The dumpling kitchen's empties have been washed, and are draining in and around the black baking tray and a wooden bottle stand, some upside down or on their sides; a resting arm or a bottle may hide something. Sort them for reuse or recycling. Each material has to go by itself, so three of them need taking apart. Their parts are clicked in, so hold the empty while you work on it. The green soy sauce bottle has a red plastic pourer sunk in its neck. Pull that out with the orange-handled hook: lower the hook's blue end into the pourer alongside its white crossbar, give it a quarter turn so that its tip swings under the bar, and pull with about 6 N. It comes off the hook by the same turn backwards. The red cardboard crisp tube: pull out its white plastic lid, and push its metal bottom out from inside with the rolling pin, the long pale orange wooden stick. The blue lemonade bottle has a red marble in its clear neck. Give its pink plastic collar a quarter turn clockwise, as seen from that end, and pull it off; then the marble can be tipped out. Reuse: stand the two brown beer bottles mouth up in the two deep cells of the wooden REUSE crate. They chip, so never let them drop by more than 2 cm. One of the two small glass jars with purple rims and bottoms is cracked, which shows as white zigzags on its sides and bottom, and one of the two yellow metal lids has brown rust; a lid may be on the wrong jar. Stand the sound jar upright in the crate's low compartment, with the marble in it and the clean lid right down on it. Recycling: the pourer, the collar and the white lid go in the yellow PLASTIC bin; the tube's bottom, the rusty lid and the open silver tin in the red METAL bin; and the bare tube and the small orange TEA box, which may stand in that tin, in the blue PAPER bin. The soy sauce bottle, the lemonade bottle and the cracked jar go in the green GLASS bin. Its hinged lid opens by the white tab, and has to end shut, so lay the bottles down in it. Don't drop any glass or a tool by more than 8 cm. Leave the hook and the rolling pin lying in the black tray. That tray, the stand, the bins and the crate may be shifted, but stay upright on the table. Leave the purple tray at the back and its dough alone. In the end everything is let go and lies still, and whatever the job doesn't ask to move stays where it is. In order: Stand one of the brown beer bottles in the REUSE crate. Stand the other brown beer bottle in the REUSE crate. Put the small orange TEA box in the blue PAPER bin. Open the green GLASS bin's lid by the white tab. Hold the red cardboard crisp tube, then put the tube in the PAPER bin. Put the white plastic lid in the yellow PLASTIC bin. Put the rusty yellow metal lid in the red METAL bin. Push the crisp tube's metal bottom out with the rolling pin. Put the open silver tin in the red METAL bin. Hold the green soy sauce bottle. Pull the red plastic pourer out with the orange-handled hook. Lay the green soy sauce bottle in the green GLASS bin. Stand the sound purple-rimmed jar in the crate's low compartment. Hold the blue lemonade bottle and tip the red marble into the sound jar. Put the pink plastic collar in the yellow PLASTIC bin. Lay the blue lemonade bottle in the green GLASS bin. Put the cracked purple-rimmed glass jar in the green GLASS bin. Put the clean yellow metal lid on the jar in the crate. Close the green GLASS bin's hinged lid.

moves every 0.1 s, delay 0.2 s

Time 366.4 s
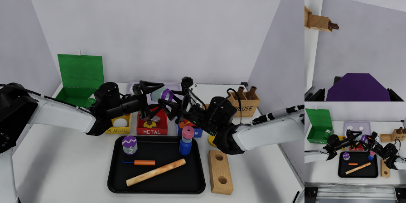C541 R510603378422488562438496422056 L510606380593495538490401513078

R500505500499500498490 L458497481507500500500
R500506500498500498490 L457495482512498500500
R501515508494502495490 L471510480524495508496
R503523515489503493490 L485527478534492515500
R508536530481507489490 L504542481540490522500
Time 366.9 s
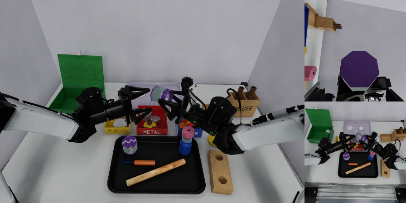C541 R510603378422489562438496421056 L497607374592496539492401509078

R513544544474510487490 L515551485543488527500
R528548555465515485490 L525552492544488530500
R542553558457519484490 L526553497543487532500
R559554551453521484490 L524552498542487533500
R569556541451523483490 L524547498541489533500
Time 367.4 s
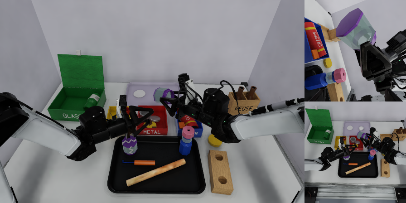C541 R515613391428511569430486430056 L500622367589503545520408466075

R575561526450522480490 L524542498540491534500
R576564515450520478490 L524539497538493534500
R577564507452517475490 L523538494537495536500
R578563503454515472490 L523541491535497538500
R578556500457513471490 L523541488531499538500
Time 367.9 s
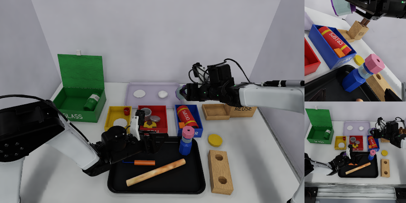C541 R538625411454556569411472463056 L510640364582516555554447435075

R577549498460511471490 L523540487528500536500
R572538497466509474490 L525534492521501529500
R568530498471508476490 L527529496515501522500
R554527497479506481490 L523523503507500513500
R541526497485505486490 L517518506502500507500
